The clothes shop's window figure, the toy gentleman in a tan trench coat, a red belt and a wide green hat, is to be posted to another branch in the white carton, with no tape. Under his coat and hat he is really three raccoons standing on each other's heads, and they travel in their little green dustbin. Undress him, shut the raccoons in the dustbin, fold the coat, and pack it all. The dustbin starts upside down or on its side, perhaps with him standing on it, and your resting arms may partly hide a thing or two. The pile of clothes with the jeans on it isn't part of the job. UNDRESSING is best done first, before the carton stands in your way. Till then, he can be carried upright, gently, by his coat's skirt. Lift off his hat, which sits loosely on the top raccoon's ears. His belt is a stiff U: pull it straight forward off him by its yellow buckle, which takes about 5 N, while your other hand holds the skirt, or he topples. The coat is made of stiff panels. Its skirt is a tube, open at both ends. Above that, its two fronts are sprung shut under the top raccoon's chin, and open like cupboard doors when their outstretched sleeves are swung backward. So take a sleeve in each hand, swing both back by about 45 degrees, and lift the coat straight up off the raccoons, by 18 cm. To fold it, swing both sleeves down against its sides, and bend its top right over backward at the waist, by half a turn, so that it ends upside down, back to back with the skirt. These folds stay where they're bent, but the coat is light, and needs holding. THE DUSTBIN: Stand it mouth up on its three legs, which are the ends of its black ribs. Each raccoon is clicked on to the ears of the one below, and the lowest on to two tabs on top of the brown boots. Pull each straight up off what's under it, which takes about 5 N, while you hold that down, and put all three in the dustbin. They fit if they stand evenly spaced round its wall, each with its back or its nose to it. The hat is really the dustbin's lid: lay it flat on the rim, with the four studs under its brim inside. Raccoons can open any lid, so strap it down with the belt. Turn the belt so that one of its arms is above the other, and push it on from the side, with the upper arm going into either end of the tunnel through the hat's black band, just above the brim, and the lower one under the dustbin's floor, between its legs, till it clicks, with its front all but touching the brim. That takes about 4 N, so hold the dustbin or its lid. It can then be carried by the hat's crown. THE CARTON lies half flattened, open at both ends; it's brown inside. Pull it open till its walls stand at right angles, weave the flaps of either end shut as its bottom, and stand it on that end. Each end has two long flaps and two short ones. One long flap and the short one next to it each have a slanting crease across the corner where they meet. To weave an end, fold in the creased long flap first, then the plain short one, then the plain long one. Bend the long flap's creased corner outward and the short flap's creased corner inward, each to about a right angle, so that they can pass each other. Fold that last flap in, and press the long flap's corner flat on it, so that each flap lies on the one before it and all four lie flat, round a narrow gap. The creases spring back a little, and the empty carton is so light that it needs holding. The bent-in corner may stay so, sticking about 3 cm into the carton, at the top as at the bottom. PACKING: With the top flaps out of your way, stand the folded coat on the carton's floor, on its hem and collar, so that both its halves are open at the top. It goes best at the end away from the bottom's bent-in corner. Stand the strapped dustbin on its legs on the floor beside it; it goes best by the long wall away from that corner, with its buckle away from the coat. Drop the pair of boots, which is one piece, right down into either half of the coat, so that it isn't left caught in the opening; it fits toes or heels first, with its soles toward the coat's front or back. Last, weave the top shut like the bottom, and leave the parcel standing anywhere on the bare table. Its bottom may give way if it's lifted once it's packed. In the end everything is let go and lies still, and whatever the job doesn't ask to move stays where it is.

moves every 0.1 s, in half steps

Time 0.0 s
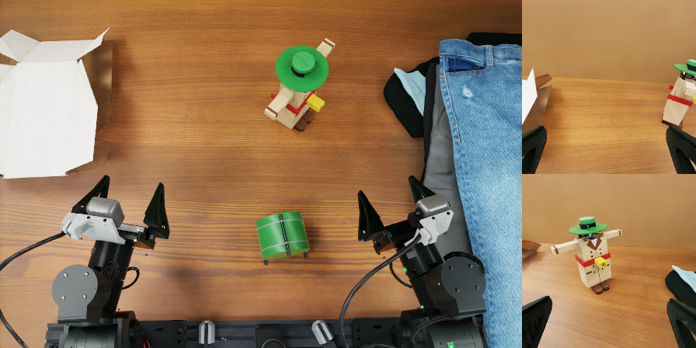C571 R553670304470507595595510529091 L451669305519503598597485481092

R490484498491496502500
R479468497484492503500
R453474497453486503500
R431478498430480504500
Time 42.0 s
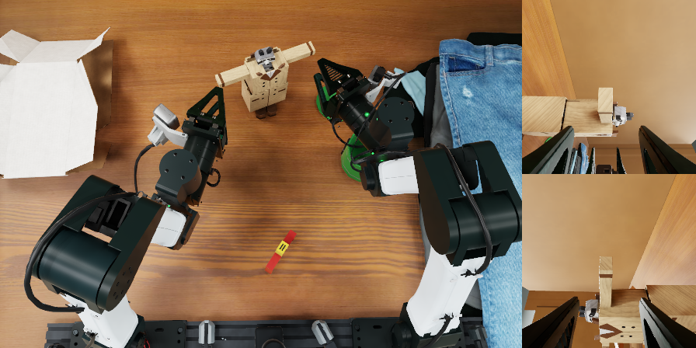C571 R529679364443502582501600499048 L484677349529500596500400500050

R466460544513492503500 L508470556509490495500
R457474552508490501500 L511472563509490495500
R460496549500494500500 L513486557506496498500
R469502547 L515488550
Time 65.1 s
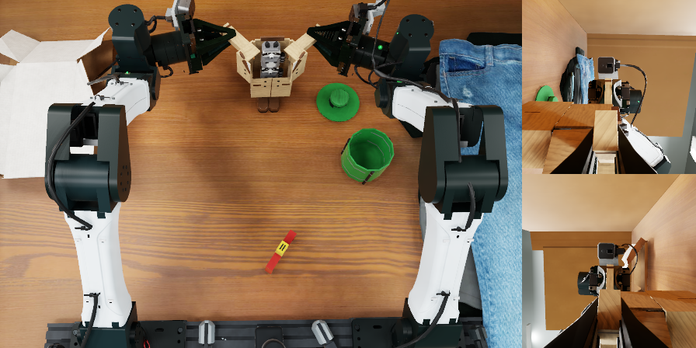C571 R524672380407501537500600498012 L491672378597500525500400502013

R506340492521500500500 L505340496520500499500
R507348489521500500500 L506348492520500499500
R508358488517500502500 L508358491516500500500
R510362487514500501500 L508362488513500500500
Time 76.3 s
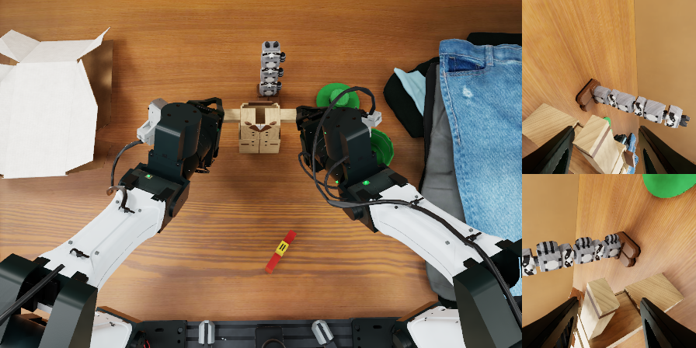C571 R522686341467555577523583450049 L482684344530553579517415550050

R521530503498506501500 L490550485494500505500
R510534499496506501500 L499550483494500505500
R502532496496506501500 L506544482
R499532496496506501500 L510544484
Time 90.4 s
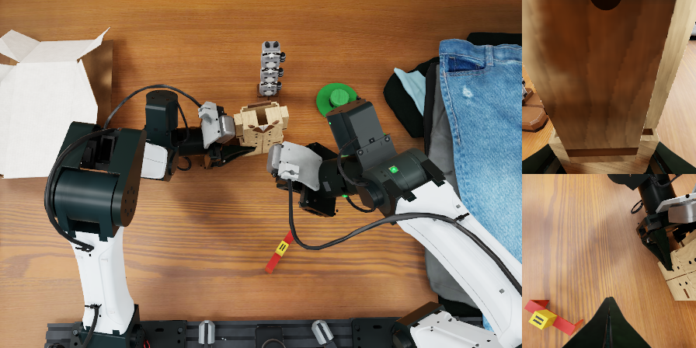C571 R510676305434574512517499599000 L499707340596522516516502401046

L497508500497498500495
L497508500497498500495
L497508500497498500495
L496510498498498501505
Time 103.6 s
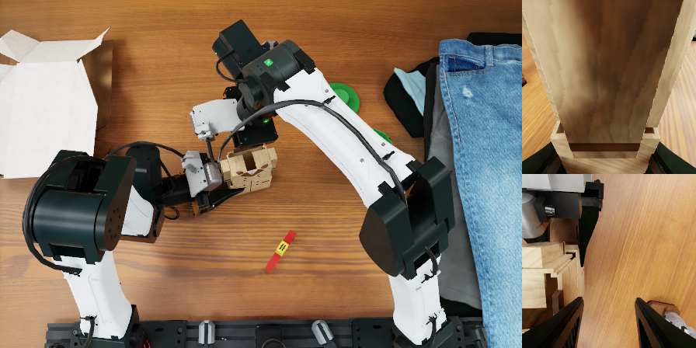C571 R492683332472596506473486595041 L493706318594522526526502403046

R502504496
R501480507501500502500
R497456518507500505500
R497436521503502510495 L503502497
R498430520499506514495 L507502489
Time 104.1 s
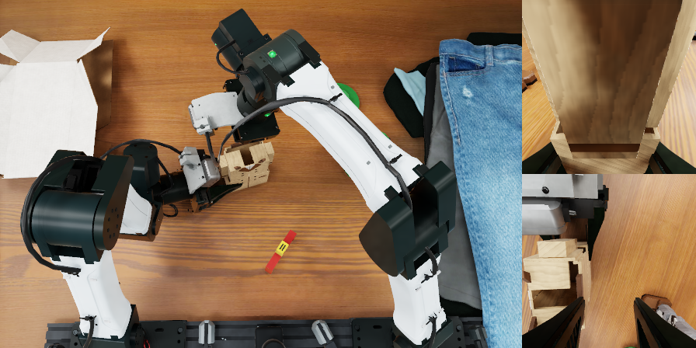C571 R492677332472596507473485595039 L492706321593522529529502404046

R506436495495516528490 L510502481499508498500
R514446476491526542490 L515502474500512497500
R527456439485536554490 L515502474502512499500
R529450413484544565490 L514502473502512499500
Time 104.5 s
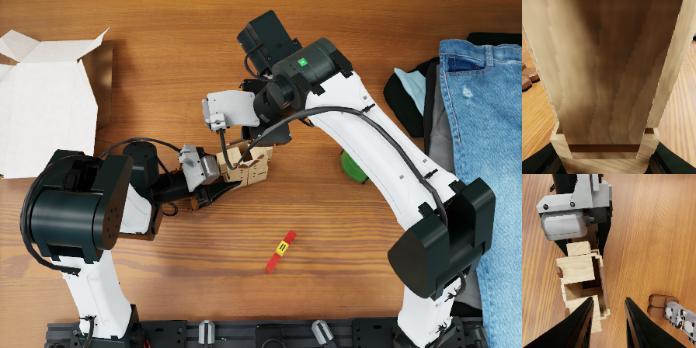C571 R495671326456590509488485598023 L491706322592523531532501405046

R526466397481542565490 L515502472503514497500
R524490389475540560490 L515502472503514497500
R510524403473528546491 L515502472502514499500
R500546416473520536493 L517502467500516497500
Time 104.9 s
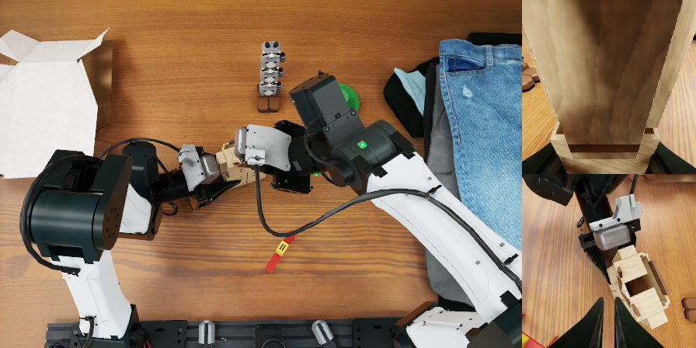C571 R499672311435574515509489599007 L491706322592523532532501405046

R497572459477514522495 L517502467500516497500
R500592487479510510495 L517502467500516497500
R499582508485506504500 L517502467500516497500
R503574519491502502500 L517502467500516497500
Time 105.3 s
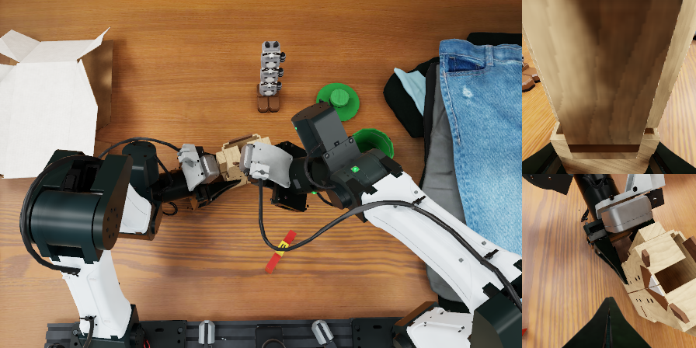C571 R499684309432572513515496599000 L491706323592523532532501405046

R497540521498500504500 L517502467500516497500
R495512528502500506500 L517502467500516497500
R496512508500500503505 L516502469500514497500
R499522496497502497500 L517502470500514497500
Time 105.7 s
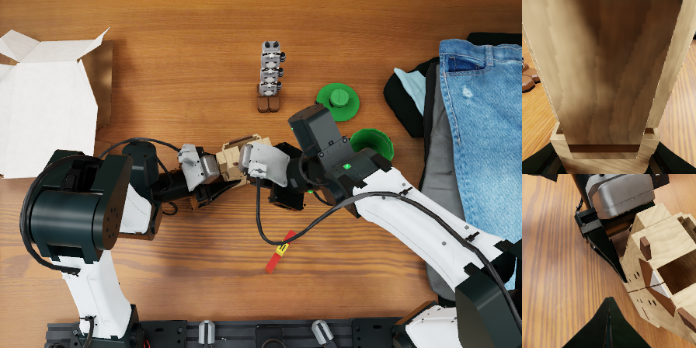C571 R499689310432573512515498599000 L491706323592523532532502405046

R499516496 L515502472500512497500
R502514499 L513502471499512496500
R500512500 L511504473497512497500
R500510500 L513504471497512497500
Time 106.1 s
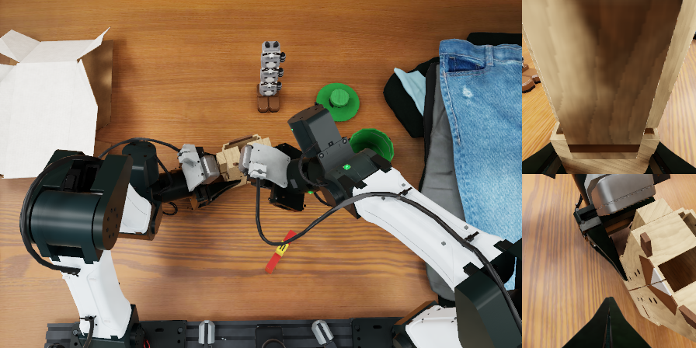C571 R499689310433573512516498599000 L491706322592523532532502405046

R500510500 L513502471497512497500
R500510500 L514502473497512497500
R500510500 L513502471497512497500
R500510500 L511502473497512497500
R498508501 L511502473497512497500
R498506501 L514502473497512497500
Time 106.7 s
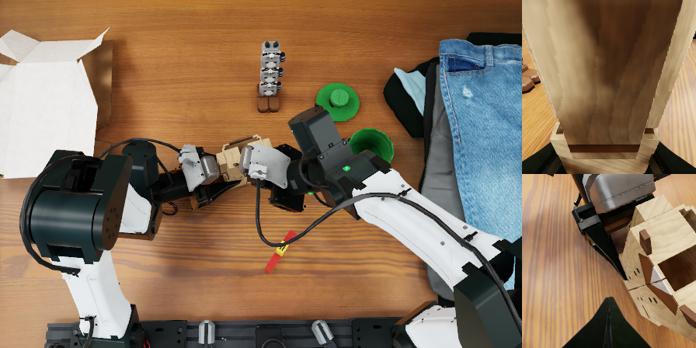C571 R499690310433573512516498599000 L491706322592523531532503405046

R498504501 L514502473497512497500
L512502474497510497500
L512502474497510497500
L512502474497510497500
L512502474497510497500
L512504474497510497500
L512504474497510497500
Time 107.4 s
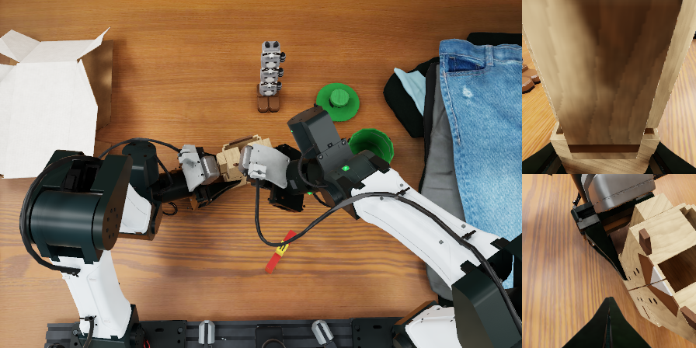C571 R499691310433573512516498599000 L491706322592523531532503405046

L512504474497510497500
L512502474497510497500
L512504474497510497500
L512504474497510497500
L512502474497510497500
L511504475497510497500
L511504475497510497500
L511502475497510497500
L511502475497510497500
L511502475497510497500
L511502475497510497500
L511502475497510497500
L510502478497508497500
L507502486499506498500
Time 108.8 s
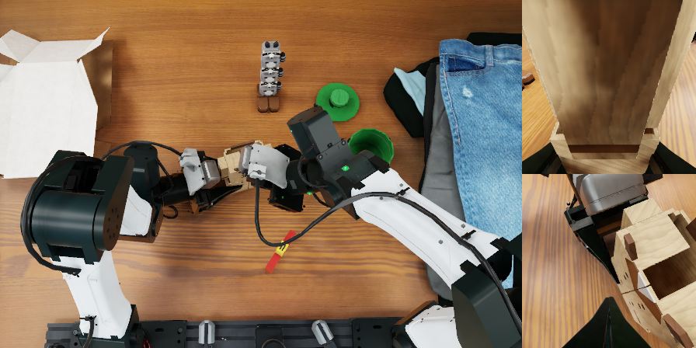C571 R499691310433573512516498599000 L492706320593522529529501404046

L505502493
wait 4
R498482520504500505500
R495466541509500508500
R490460547508498509500
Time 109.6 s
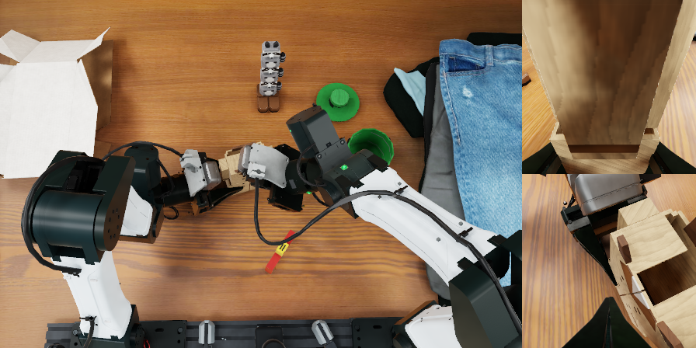C571 R499691310434574512516499599000 L492706319594522527528501404046

R483450551509496511500
R484446547508496509500
R487444547508496509500
R488440554509498508500
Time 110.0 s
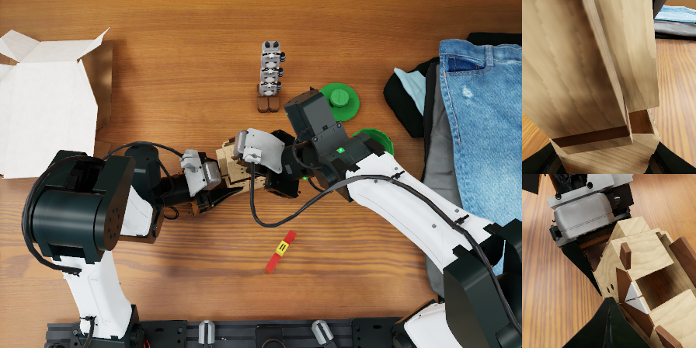C571 R496687316432573512516499599000 L492706319594522527528501404046

R489440556509498508500
R491444557508498506500
R491450557508496506500
R490456560508496506500
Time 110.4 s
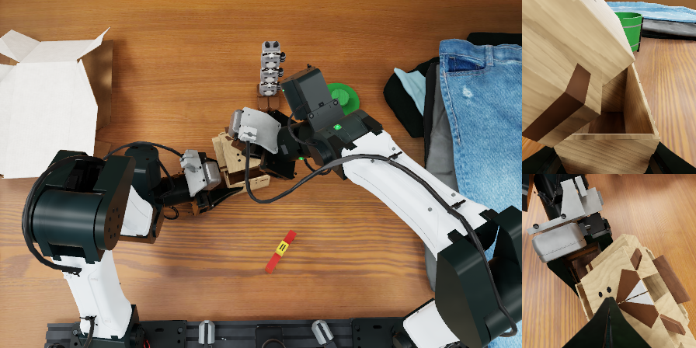C571 R494682323432572512516499599000 L492706319594522527528501404046

R490462560508498506500
R490470560508498506500
R492476559507498505500
R493482558507498505500
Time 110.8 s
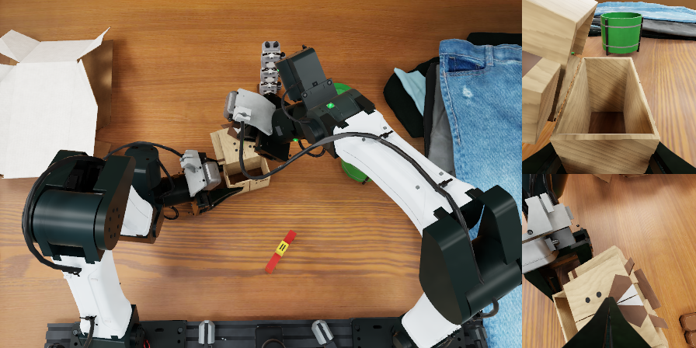C571 R493681329432572513516498599000 L492706319594522527527501404046

R493486558507498505500
R492490559508496506500
R492492559509496508500
R492498553508496506500
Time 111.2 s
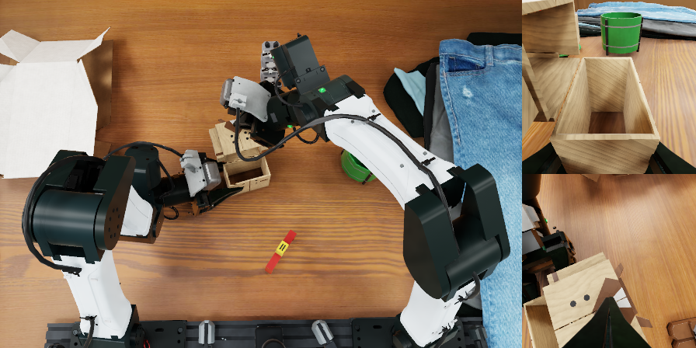C571 R491685337432572513516498599000 L492706319594522527527501404046

R493502550508496506500
R493506548508498506500
R494510546508498506500
R496512542508498506500
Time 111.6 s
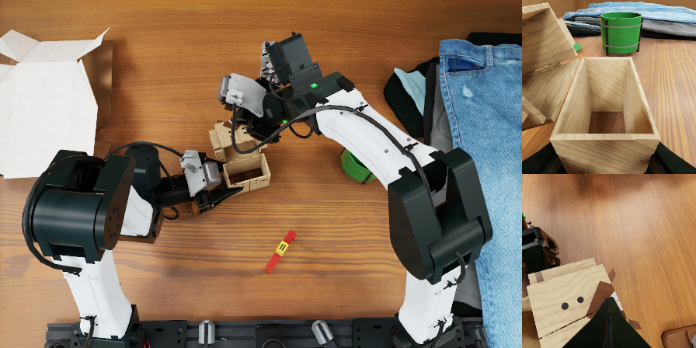C571 R489689341432572513516497599000 L492706319594522527527501404046

R496512542508498506500
R498512541508496506500
R498512541505496506500
R498506538505496506500
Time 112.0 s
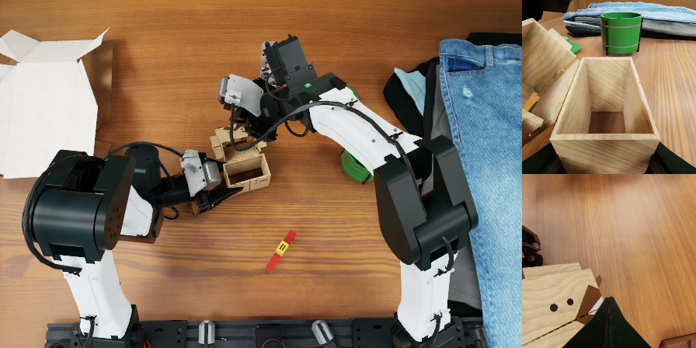C571 R488697345432572513516497599000 L492706319594522527527501404046

R498502535508498506500
R499490527508498506500
R502484522505498506500
R504452520505498506500
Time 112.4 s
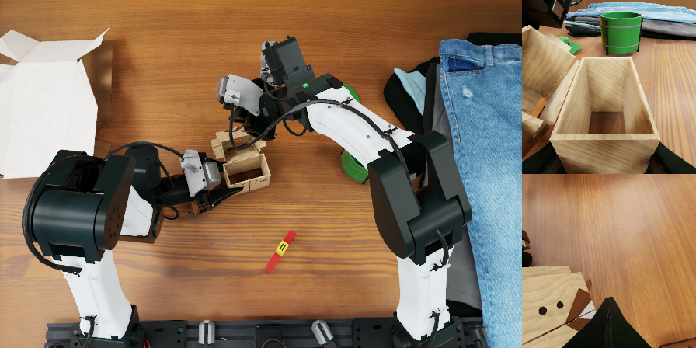C571 R488699346432572513516497599000 L492706319594522527527501404046

R502422524509498508500
R504394533513498503500
R508376538517498499500
R500380516518484485514
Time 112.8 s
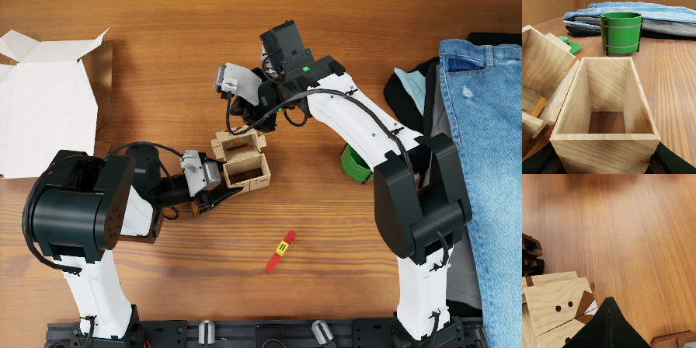C571 R488690347435575510515500599002 L492706319594522527527501404046

R495398491515470472508
R500412469519458458537
R501434452523446450532
R511448436527446448516
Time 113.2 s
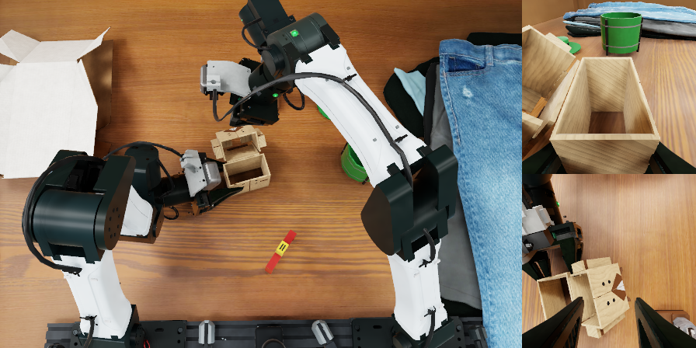C571 R490677339451587498499501600041 L492706319594522527527501404046

R520446436531448453500
R526456453527460464500
R522456471525468474500
R522482489514482483500
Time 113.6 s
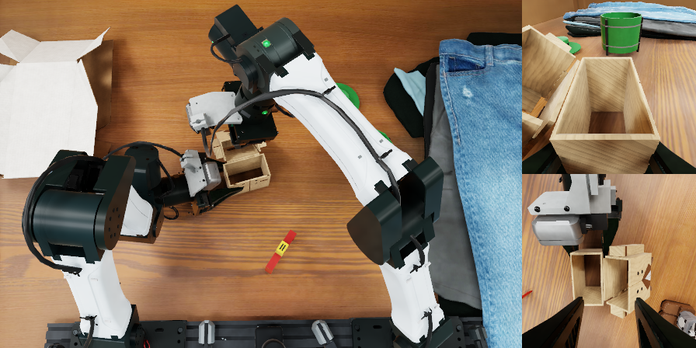C571 R492676327473596494476499597041 L492706319594522527527501404046

R519502495505492488500
R514500498502496493500
R512498495
R506494498
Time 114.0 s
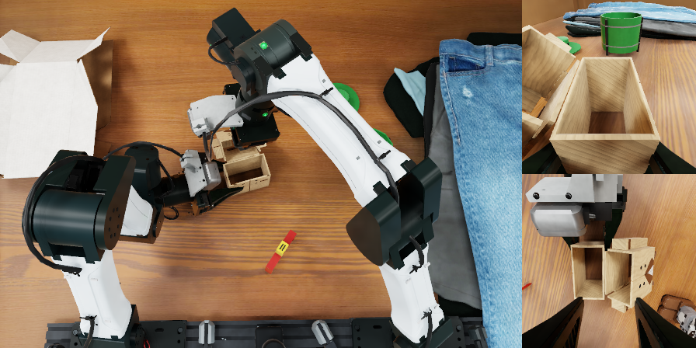C571 R493677327478597495474499597041 L492706319594522527527501404046

R506494498
R506494498
R506494498
R505494496
R506494498
R506494498
R505494496
R505494496
R505494496
R506494498
R505494496 L501482517503500497500
R504494499 L503462534506500495500
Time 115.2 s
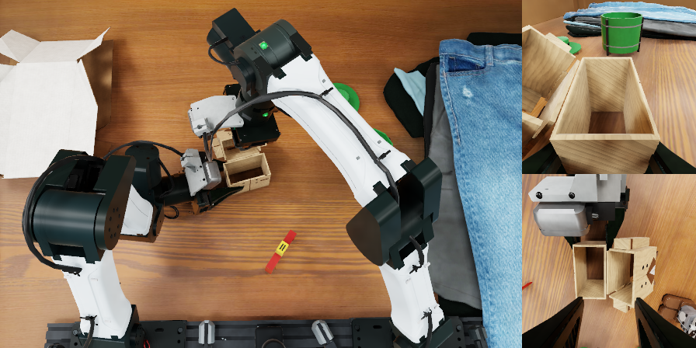C571 R493677327479598495474499596041 L493706320594522527527501404046

R504494499 L501462536496500493500
R504494499 L499464524487500490500
R504494499 L497466515480502488500
R503494497 L496462514478502487500
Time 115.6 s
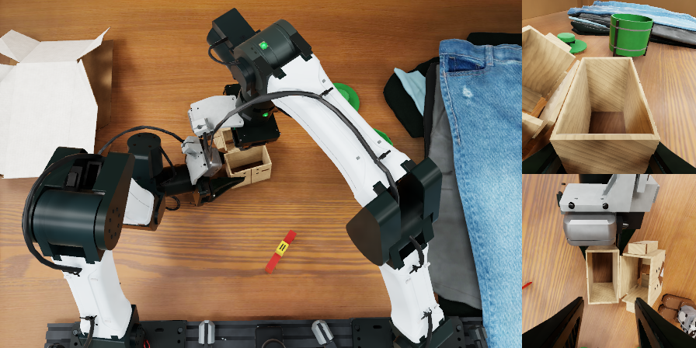C571 R494677327479598495473499596041 L493706324594523526528490405046

R504494499 L495462512477504485500
R503492500 L495468509474504485500
R503494500 L492472506478502487500
R501492502 L491476505481502487500
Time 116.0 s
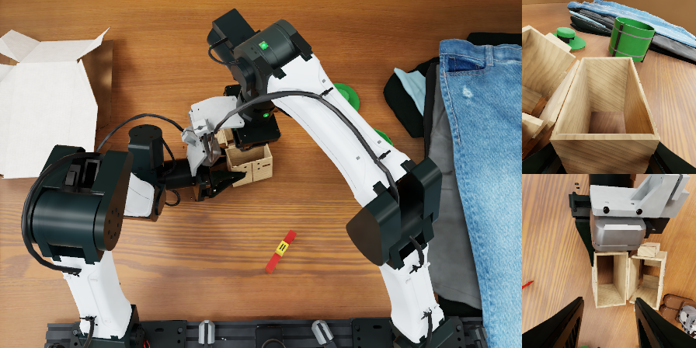C571 R494677326479598495473500596041 L494705325595522522527477407046

R501492502 L490478503488502489500
R501492502 L490478503495502491500
R501492502 L490490488495502494516
R501492502 L490502472493504495516
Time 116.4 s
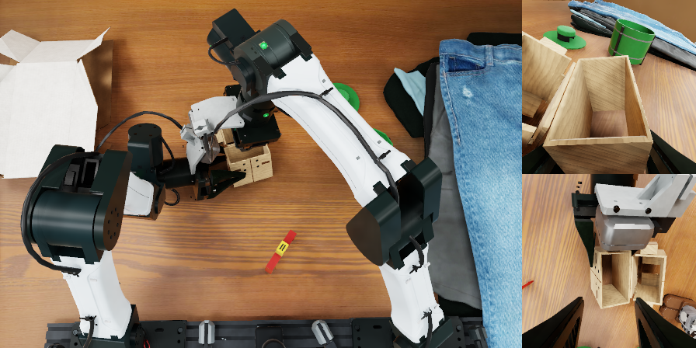C571 R494677326479598495473500596041 L494705325595522521527472408056

R501492502 L488498473496504495510
R501492502 L488494479496502495500
R500492503 L477478491505502496500
R500494503 L466468497509502495500
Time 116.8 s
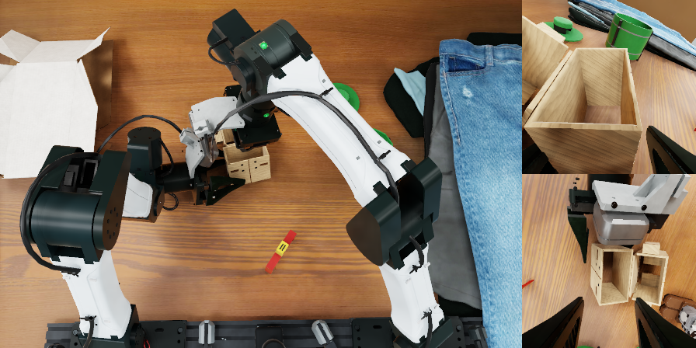C571 R494677326479598494472500596041 L492707323595523520527467410062

R500492503 L448454507517502496500
R500494503 L438442513526504497500
R500492503 L442440512530506496500
R500494503 L452444509536506496500
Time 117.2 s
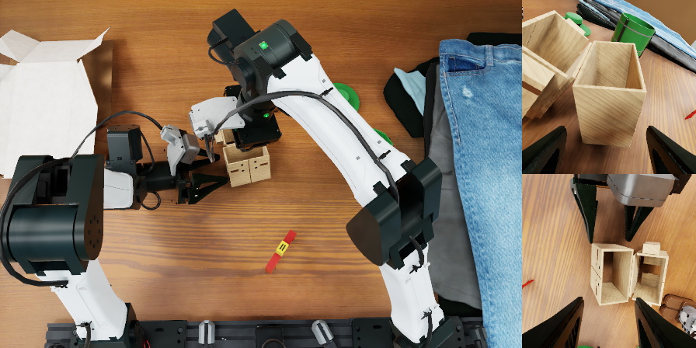C571 R494677326479598494472500596041 L485706323595525520529462412062

R496498508504500502500 L473464489533502501500
R493504514505500503500 L487480475526494507500
R494526518506500501495 L496482454530478514500
R494548521503502497495 L497482443532464520500
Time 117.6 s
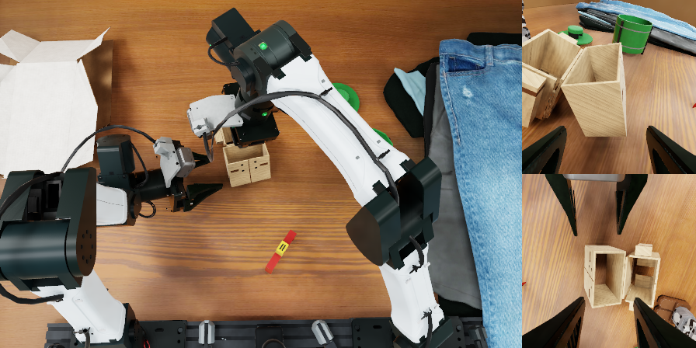C571 R493678328478598497472496596038 L482703319592525530534486407062

R500570518499502493500 L492482441525456521500
R500582521499502490500 L490490448517452520500
R501578517497502490500 L486498470509460514500
R503566510497502490500 L484500490502468509500
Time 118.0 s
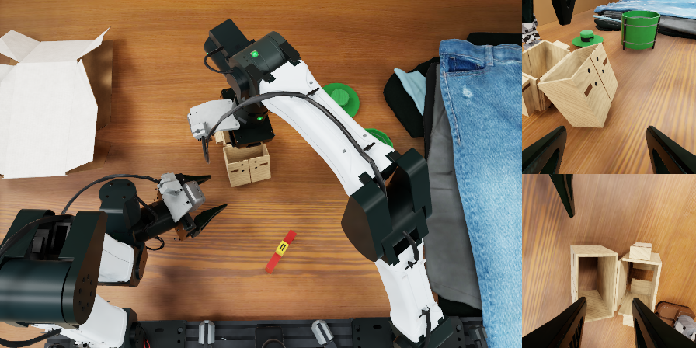C571 R492686331480598499472496596036 L483701310583528548550503413062

R504540502496502493500 L482506497495480504500
R507526496495502494500 L484508493494490499500
R506520495493500495500 L489502493
R503520495495500497500 L494500492
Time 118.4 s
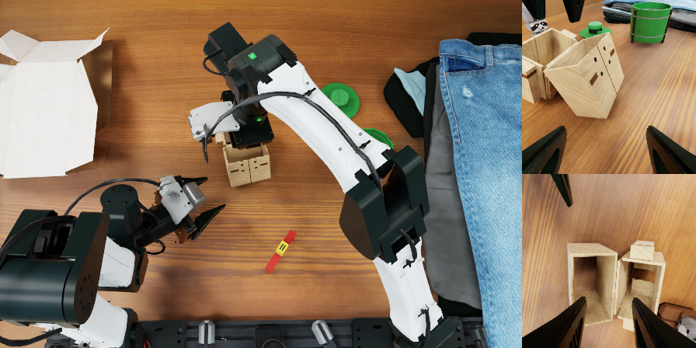C571 R493689332482598498472497596036 L481703310579531553555502417062

R503518497 L494498492
R502516499 L494498492
R503516497 L494496492
R503516497 L494498492
R503516497 L494498492
R503516497 L494498492
R503516497 L494496492
R503516497 L494496492
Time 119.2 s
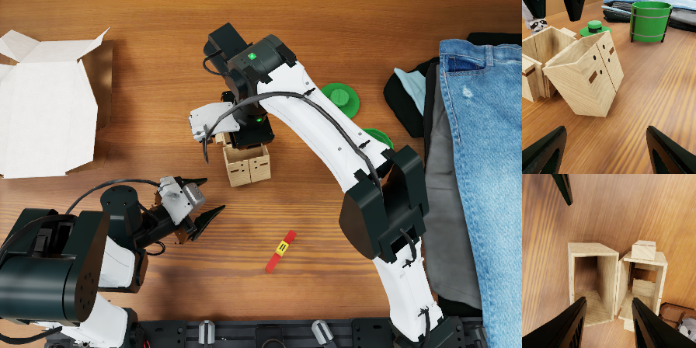C571 R493689332483598498472497596036 L481703310579531553555502417062

R503516497 L495496494
R503516497 L493494495
R503518497 L493494495
R503518497 L495494497
R502516496 L496494495
R505518496 L496494495
R503516497 L496494495
R503518495 L496494495
R503516497 L496494495
R505516496 L496494495
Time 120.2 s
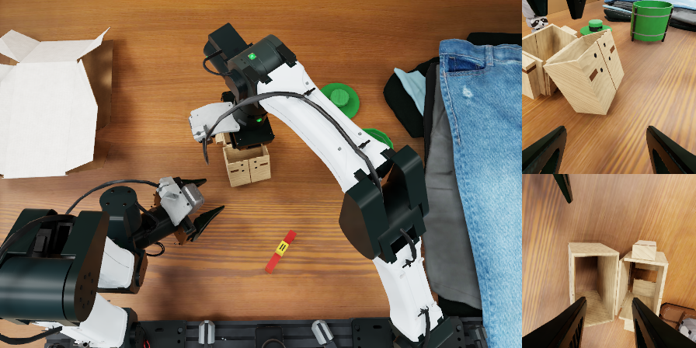C571 R493690332483598498472497596036 L481703310579532553556501417062

R503516497 L497494497
R503516497 L499492498
R503516497 L499492498
R509520511499504498500 L500492497
R516524523499508498500 L500492497
R517534527499510498500 L500492497
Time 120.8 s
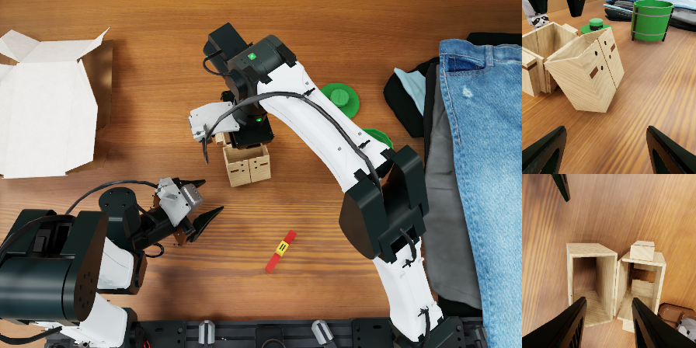C571 R492690332482598499472496596036 L480704309578532553556500417062

R517546530497510500500 L502492499
R519556526496510498500 L502492499
R518562519495510497500 L502492499
R513562510495508497500 L502494499
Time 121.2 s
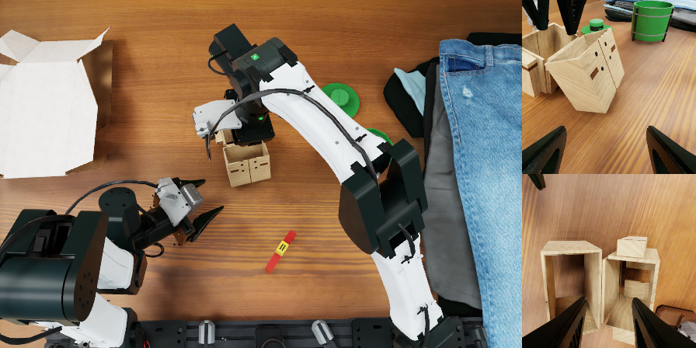C571 R493695336481598500474495597036 L480703309578531554556500417062

R512560505495506497500 L502494499
R513558503495506497500 L500494497
R513558503495506497500 L500494497
R511550501495506497500 L500494497
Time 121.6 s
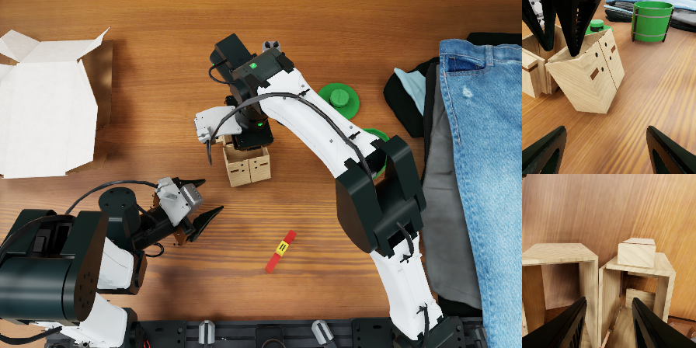C571 R493701336481598500474495597036 L480703309578531554556500417062

R513544500495506497500 L500494497
R511532501495506497500 L502494499
R511526501495506497500 L500494497
R505522493495504497500 L500494497
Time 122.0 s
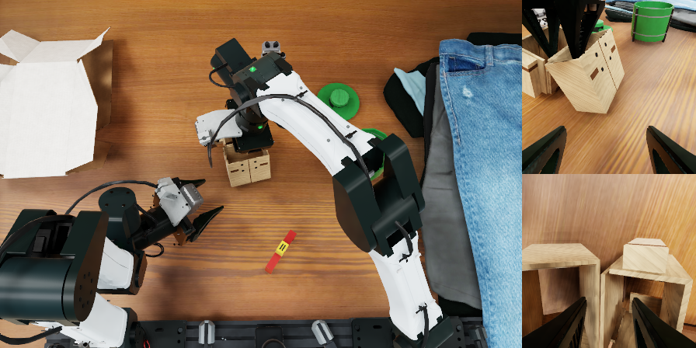C571 R493704336482598500474496597036 L480703309578531554556500417062

R499522483493500495500 L500494497
R500522484493500495494 L500494497
R501522489493502495494 L500494497
R501520492495502497488 L502494499
R502520493495502497488 L500494500
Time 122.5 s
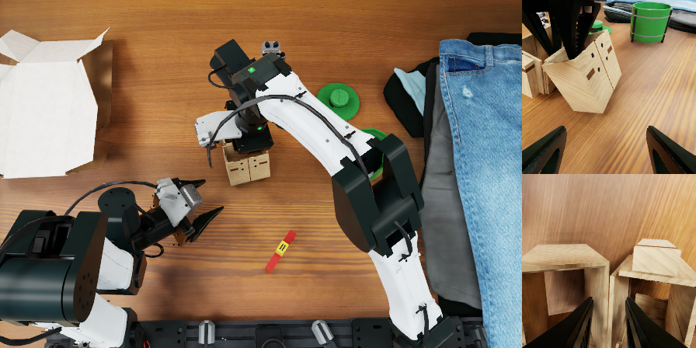C571 R493704335482598499474497597024 L480703309579531553556500417062

R501520494496502498488
R502520496496504498488
R502520493495504497489
R504522492495504497492
